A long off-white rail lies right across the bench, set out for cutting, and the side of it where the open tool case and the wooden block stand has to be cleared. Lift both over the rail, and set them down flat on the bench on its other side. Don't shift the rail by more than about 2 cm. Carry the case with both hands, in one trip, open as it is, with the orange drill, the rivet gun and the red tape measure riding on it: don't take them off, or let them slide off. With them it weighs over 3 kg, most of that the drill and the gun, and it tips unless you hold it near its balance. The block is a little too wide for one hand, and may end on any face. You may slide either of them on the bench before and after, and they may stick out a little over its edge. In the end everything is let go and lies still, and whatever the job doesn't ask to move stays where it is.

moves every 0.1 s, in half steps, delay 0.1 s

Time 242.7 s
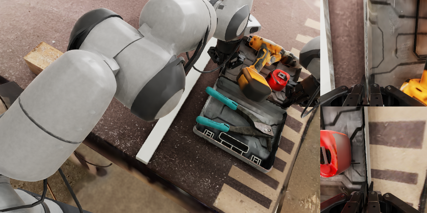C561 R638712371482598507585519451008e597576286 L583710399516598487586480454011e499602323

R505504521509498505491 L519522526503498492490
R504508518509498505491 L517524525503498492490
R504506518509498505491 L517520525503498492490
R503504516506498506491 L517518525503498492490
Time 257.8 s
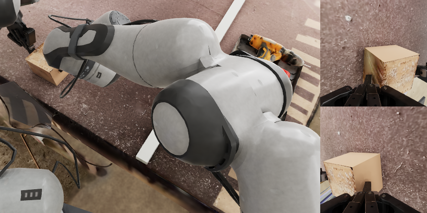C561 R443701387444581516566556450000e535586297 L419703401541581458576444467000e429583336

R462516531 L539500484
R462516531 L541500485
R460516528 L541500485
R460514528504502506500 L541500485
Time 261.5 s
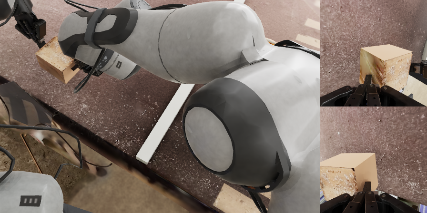C561 R457687378445583512567552447000e543570287 L434685393539583460577447464000e437565322

R531466477514500507500 L608486428494494492500
R531466477513500505500 L610486428494492492500
R534464476513500507500 L613486427494492492500
R542466472513500507500 L620486424494492494500
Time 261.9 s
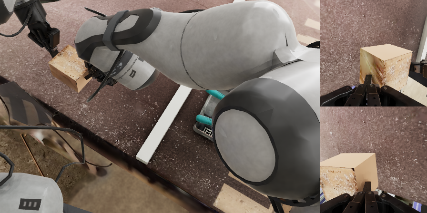C561 R468688371445583512567552447000e549564283 L444685385539583460577447464000e440560316

R527466484513500507500 L608486434494492494500
R531464483513500505500 L610484435494492494500
R533464480513500505500 L611484431494492494500
R538464475513500505500 L620484425494492494500
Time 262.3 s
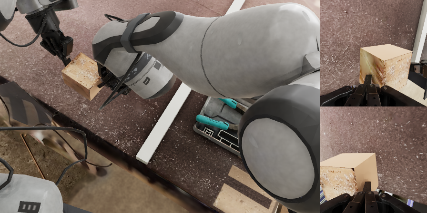C561 R478688364445582512567552447000e554559278 L454685378539583460577447464000e443556311

R524464485513500505500 L605486435494492494500
R527464482513498505500 L606484433494492494500
R530462481511498506500 L609484432494492494500
R536462475510498508500 L617484427494492494500
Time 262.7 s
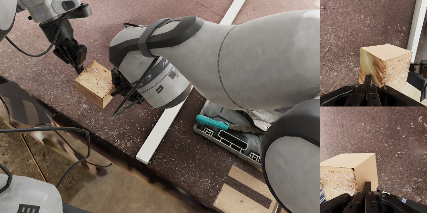C561 R489688358445583513567553447000e557555272 L465685372539583460577447464000e445553306

R522460485510496508500 L603484437496492494500
R525460483510496508500 L604484435496492494500
R527460482511496506500 L606484433496492494500
R534460476510496508500 L614484428494492494500
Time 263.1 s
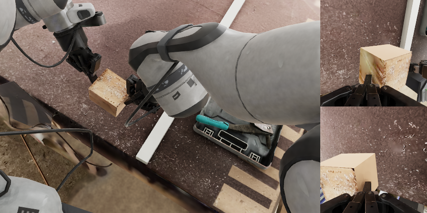C561 R499688351445583513567553447000e558552266 L475685365539583460577447465000e447551301

R520460486510496508500 L600484438494492494500
R522460485510496508500 L603482437494492494500
R526460486511496506500 L605482435496492494500
R534460480513496507500 L613484432496492494500
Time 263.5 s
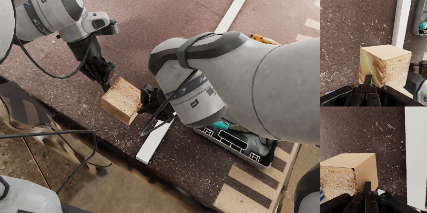C561 R509688344445583513567552447000e559549259 L485685358540583460577446465000e449549296

R520460490512496508500 L601482442495492496500
R523460489512494508500 L604482439495492496500
R526460488510494508500 L607482438493492495500
R535460485510494508500 L614484434494492494500
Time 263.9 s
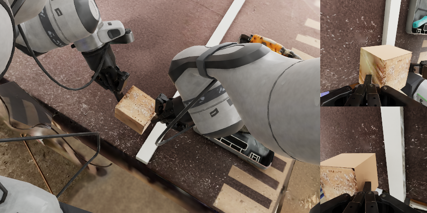C561 R519688337446583513567552447000e559546252 L495685351540583460577446465000e450548292

R520462492510494508500 L600484444494492494500
R524462492511494506500 L603482443495492496500
R527462488511492506500 L608482440495492496500
R538464484511492506500 L618482436495492496500
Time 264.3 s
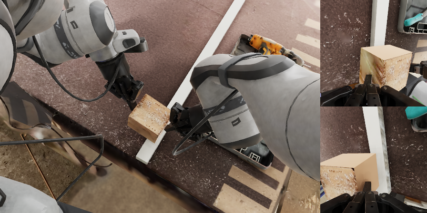C561 R529688331445583514566553447000e558545245 L505686345540583460577446465000e452547289

R524464493511492506500 L605482444495492496500
R526464492511492506500 L605482442495492496500
R529464489511492506500 L608482440493492495500
R538464484511490506500 L618482436494492494500
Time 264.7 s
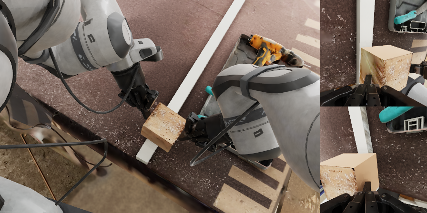C561 R539688324445583514566553446000e558544240 L515686338540583461577446465000e454546287

R525464494511492506500 L607482444494492494500
R528466493511490506500 L609482443495492496500
R531468490511490506500 L612482440495492496500
R536468487511490506500 L617482437493492495500
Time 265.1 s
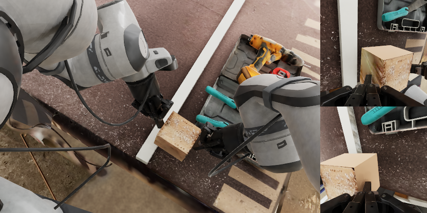C561 R547688319445582514566553447000e558544236 L523686333540583461577446465000e456546285

R539484484511490506500 L622494437493492495500
R539498486511490506500 L619510438493492495500
R520524498509490505500 L602534451493492495500
R500540511506490506500 L583552463491492495500
